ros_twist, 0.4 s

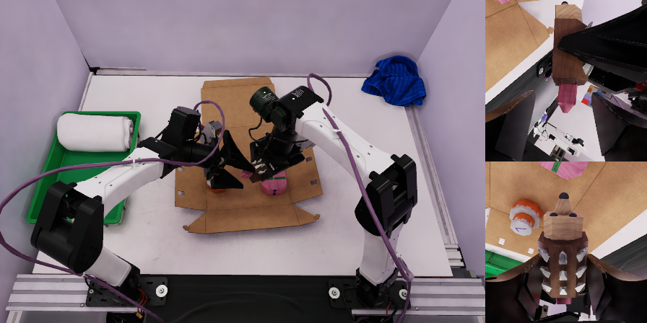R 272 -33 168, 6 11 -99, -84 -53 -11, 46. L 244 12 183, 8 -88 -47, 19 -45 87, 64. Camera -178 9 943, 52 1 -85, 1 -100 0

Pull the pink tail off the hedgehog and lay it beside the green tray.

right_twist: {linear: {x: 0.000, y: 0.000, z: 0.002}, angular: {x: 0.00, y: 0.00, z: 0.00}}
right_gripper: {position: 0.002}
left_twist: {linear: {x: 0.000, y: -0.001, z: -0.001}, angular: {x: 0.01, y: 0.01, z: 0.00}}
left_gripper: {position: 0.065}
